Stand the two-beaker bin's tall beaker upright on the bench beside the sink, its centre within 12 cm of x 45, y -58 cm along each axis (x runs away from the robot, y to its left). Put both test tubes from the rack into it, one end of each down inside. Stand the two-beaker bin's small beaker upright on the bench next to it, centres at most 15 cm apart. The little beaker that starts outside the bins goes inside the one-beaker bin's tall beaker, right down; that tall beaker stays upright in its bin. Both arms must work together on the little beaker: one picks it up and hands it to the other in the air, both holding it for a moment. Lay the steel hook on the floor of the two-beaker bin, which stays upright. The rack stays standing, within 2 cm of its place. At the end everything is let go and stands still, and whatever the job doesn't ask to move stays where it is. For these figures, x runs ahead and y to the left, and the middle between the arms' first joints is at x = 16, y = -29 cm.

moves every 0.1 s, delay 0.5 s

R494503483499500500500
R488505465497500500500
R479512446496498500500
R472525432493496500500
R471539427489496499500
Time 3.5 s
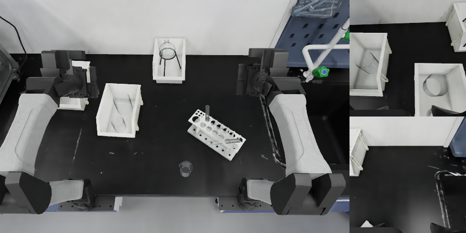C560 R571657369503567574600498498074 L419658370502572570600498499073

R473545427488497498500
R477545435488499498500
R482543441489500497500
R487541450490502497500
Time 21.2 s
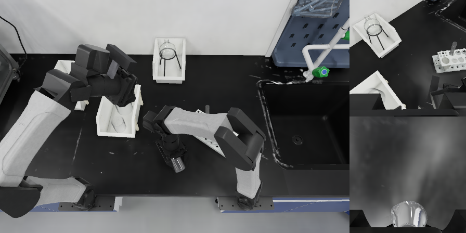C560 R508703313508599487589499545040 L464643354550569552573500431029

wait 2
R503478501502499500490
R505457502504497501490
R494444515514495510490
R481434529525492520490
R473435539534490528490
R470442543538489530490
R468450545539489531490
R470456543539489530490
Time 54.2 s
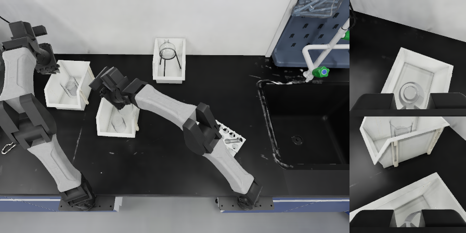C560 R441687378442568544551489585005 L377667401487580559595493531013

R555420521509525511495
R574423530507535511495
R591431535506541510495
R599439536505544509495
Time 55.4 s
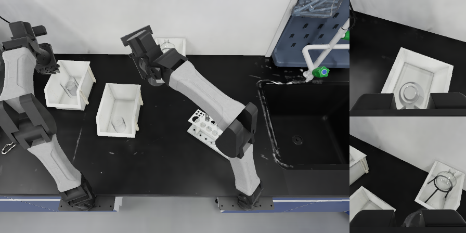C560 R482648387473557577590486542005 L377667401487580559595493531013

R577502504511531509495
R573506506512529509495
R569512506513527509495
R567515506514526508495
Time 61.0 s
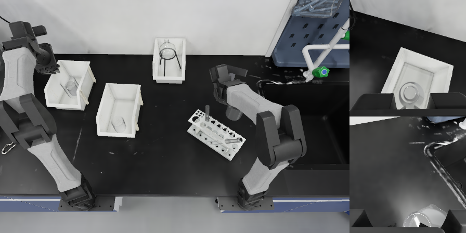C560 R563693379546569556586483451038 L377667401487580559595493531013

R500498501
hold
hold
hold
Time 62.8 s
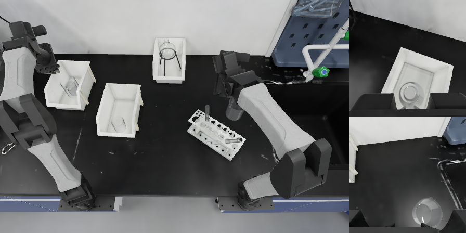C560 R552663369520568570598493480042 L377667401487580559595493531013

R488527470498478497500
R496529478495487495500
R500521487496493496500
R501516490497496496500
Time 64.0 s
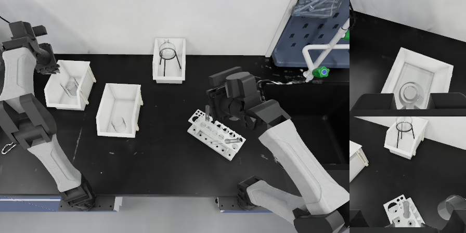C560 R539659350472566570592497540042 L377667401487580559595493531013

hold
hold
R498509505
R496518510
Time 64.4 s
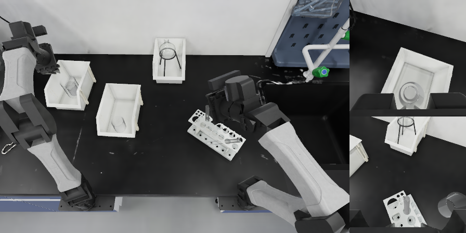C560 R540661348472567569591496541042 L377667401487580559595493531013

R492530517501500501500
R490533522502500502500
R489530525504500503500
R489522526505500503500
R489514525506500504500
R490510523506500504500
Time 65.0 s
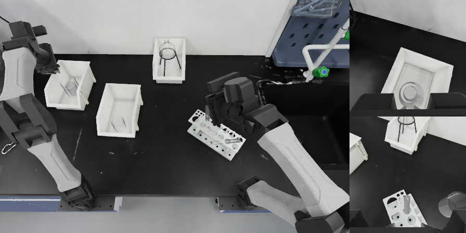C560 R540664348472568568591496542042 L377667401487580559595493531013

R492509520505501503500
R495506516503501502500
R496500516502501502500
R496496516
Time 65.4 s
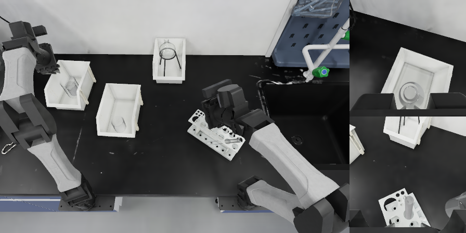C560 R538676352471569567590496543042 L377667401487580559595493531013

R496492516
R496487516503502501500
R497483516504502502500
R498483514504502502500
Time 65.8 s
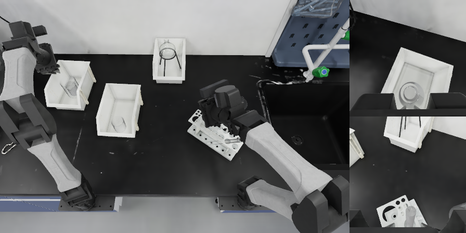C560 R535678355469566569590496543042 L377667401487580559595493531013

R499487513503502501500
R499489512503502501500
R499490511502502501500
R500490511502502501500
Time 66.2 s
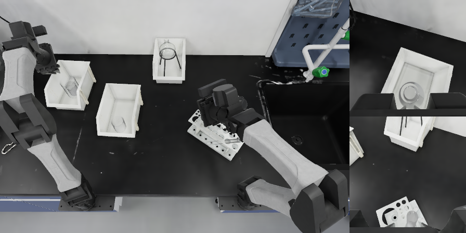C560 R534679356469567568590497544042 L377667401487580559595493531013

R500491510502502501500
R502495506
R502499504
R502500502
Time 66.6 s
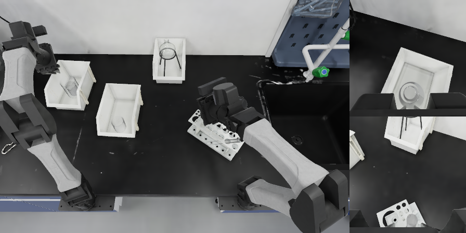C560 R534678357469566568590497544042 L377667401487580559595493531013

R501499502
hold
hold
hold
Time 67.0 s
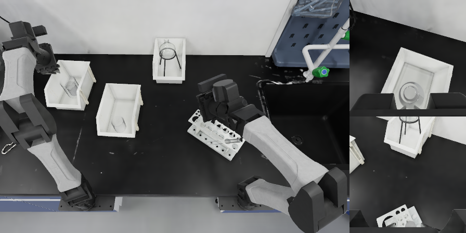C560 R534676359469565569590497543042 L377667401487580559595493531013

R499499501501500500460
R499499500501500500460
R499500500500500500472
R500500500500500500489
R500500499500500500489
R500500499500500500489
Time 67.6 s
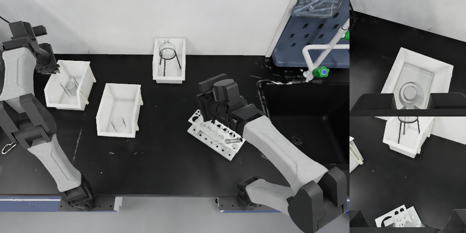C560 R534676360469565570590497543035 L377667401487580559595493531013

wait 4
R500497499
R500494499498500499490
R500491500
R500491499497500499490
R500494497496500498490
R500497495494500497490
R500493495494500497490
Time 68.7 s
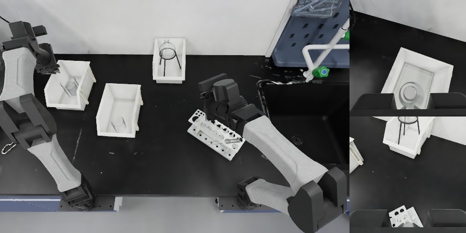C560 R534676360469564570590497543012 L377667401487580559595493531013

R500488496494501498490
R501483495495500498490
R501481494495500498490
R501481493495500498490
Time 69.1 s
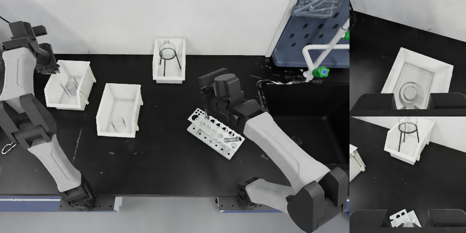C560 R533670362468562571590497543012 L377667401487580559595493531013

R501482493494500498490
R501482493494500498490
R502482492494500497490
R505477492494503498490
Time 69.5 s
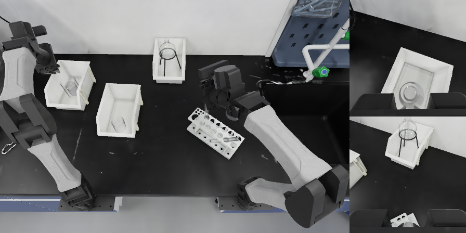C560 R532663364468562572590497543012 L377667401487580559595493531013

R508473492495506499490
R525481502493517500490
R541492511491528501490
R557510520487537501490
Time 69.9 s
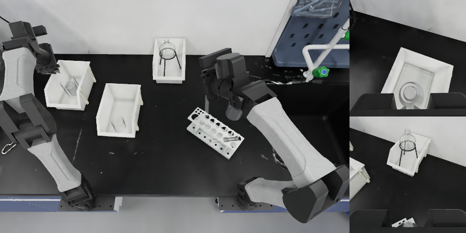C560 R531652365468560573590497543012 L377667401487580559595493531013

R567522523485543501490
R569528521484544501490
R568527518484544501490
R566524517485543502490
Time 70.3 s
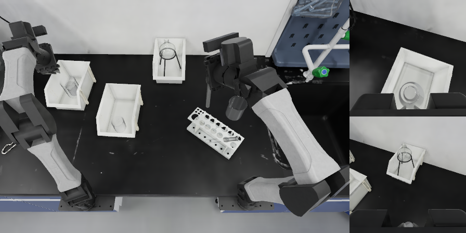C560 R533638367471557577593498536012 L377667401487580559595493531013

R564523517486543502490
R557524516486538502490
R550524514486534502490
R533523511489523502490
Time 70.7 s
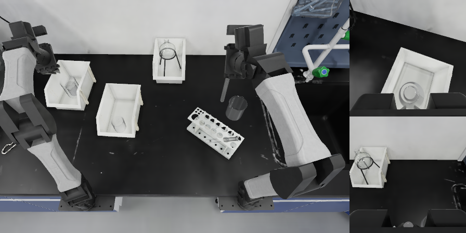C560 R552641375502564577600502496012 L377667401487580559595493531013

R520521508491514502490
R509516499493507501490
R504511496495505501490
R504508493495504500490
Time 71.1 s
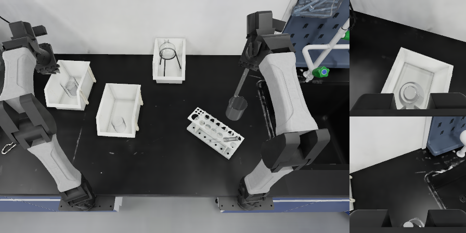C560 R569645383529571564590502457012 L377667401487580559595493531013

R504507492495503500490
R504507492495503500490
R503508493495502500490
R503508494495502500490
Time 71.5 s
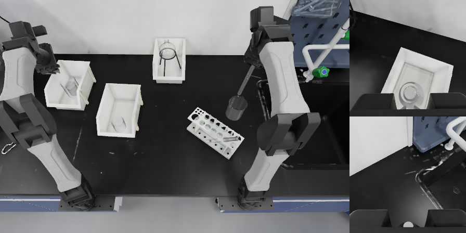C560 R575649388536575556583501445012 L377667401487580559595493531013

R503506496497501500490
R502503498
hold
hold
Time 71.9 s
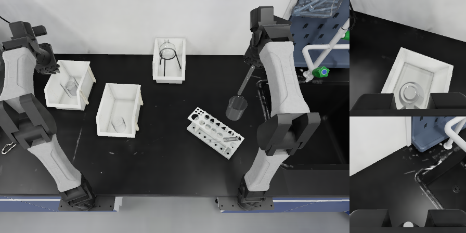C560 R575649387537575555583501444012 L377667401487580559595493531013

hold
hold
R500506500501500499490
R500511500503500498490
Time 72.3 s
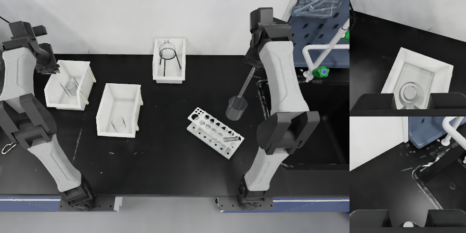C560 R576651386537577552582499442012 L377667401487580559595493531013

R500521501505500497490
R499521503510500496490
R497517507513499496490
R496513511515499497490
R492513512515498498490
R489513510513498499490
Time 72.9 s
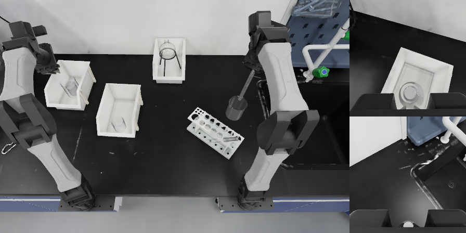C560 R576656385539578549581496442012 L377667401487580559595493531013

R489505509511498500490
R488501508511498500490
R489498507511498501490
R489501503510498501490
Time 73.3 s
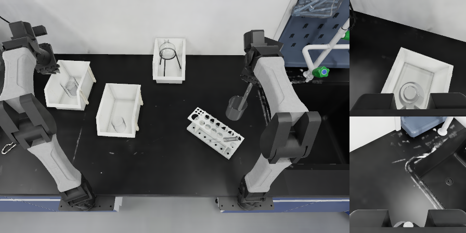C560 R578668382542577548580493440012 L377667401487580559595493531013

R489500503509498501490
R490498503508498501490
R490496504508498501490
R490497503507498501490
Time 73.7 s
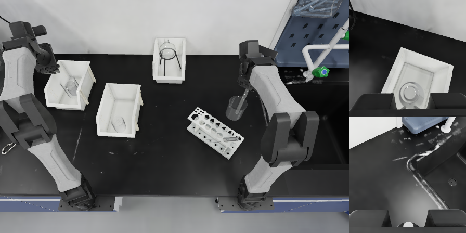C560 R577676382543575550580494441012 L377667401487580559595493531013

R490499501506498500490
R489503500505498501490
R489503501505498501490
R490503501504498501490
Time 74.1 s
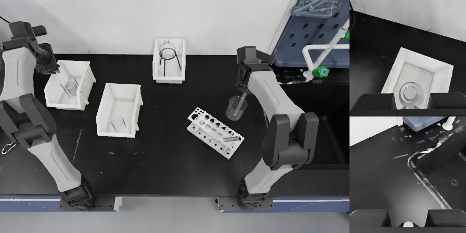C560 R576679381543574552580495441012 L377667401487580559595493531013

R490503501503498502490
R489503501502498502531
R489503501502498502531
R489503500502498502528
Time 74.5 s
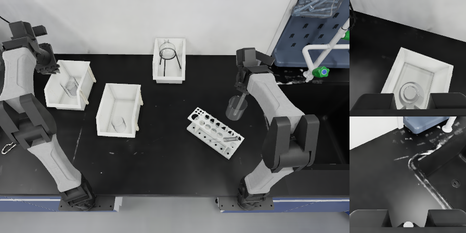C560 R576679381543572554580496440012 L377667401487580559595493531013

R492501501502498502507
R495497502503498501500
R497494504503499501500
R498495502503499501500
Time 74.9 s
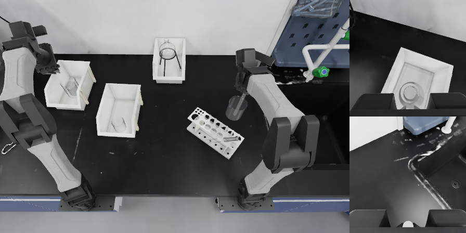C560 R575679382544572554580496440025 L377667401487580559595493531013

R498495501
R499496500
hold
hold
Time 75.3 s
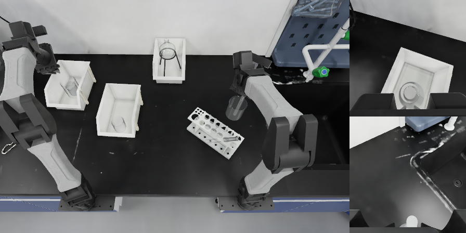C560 R574681381543572555581497441043 L377667401487580559595493531013

R500502499
R500502499
R500502499
R500502499
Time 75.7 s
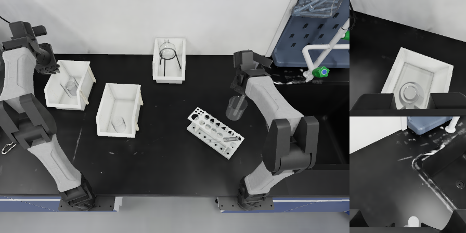C560 R573680382542570557581499441043 L377667401487580559595493531013

R500502499
R500502499
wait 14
R498480487499501500500 L497499484498509501512
R495458474500503500500 L494497468496517502512
R489448470500502500500 L483504448493524502506
R485438475503503500500 L474507433492528503500
R465452488504498500490 L467516428490530502500
R445473495502493499490 L466527429488532500500
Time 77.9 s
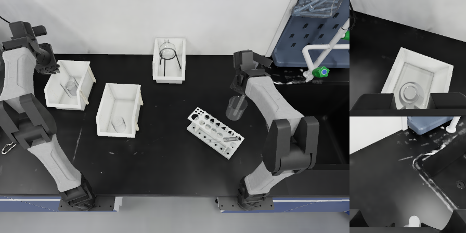C560 R573680382542571557581499442043 L377667401487580559595493531015

R428487497500488499500 L465522434489533502500
R423492500500486499500 L464515437491534503500
R424491500500486500500 L463515436491534503500
R425488498501486500500 L462517435491533503500
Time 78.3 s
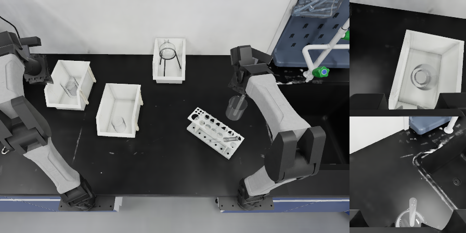C560 R567668375540572557583499444039 L368671388495585553599496515024

R424484494502484500500 L461518435490532503500
R423484491502482500500 L462517436490530503500
R424485487502481499500 L467516447492526502500
R425486486501481499500 L471516455493522501500
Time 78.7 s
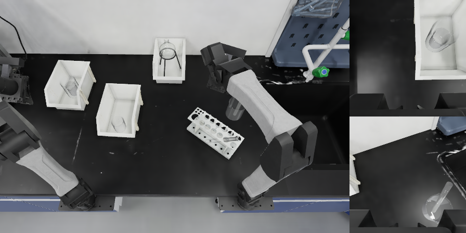C560 R542664374528571564592499460032 L352676366504590544600500492024

R422487486503480501500 L480512471495516501500
R418488487504480502500 L486509484498511502500
R414496484504478503500 L493504493499507501500
R409502483504477504500 L496502497500504501500
